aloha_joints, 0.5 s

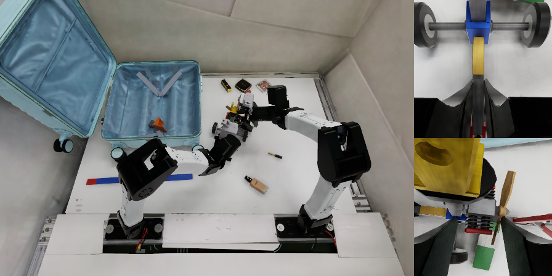R joints 14 106 66 -2 -49 -47, 416 -90 101, 29 85 -44, 95 -23 20, 59. L joints -56 112 58 15 -30 -21, 325 -35 27, 79 -27 -55, -33 -94 -2, 14. Camera -115 39 850, 51 0 -86, -1 -100 -1
[-0.981, 1.951, 1.012, 0.258, -0.528, -0.373, 0.15, 0.243, 1.850, 1.160, -0.042, -0.853, -0.818, 0.62]

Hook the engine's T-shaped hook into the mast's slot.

[-0.979, 1.951, 1.012, 0.259, -0.523, -0.375, 0.00, 0.242, 1.849, 1.161, -0.026, -0.838, -0.826, 0.62]
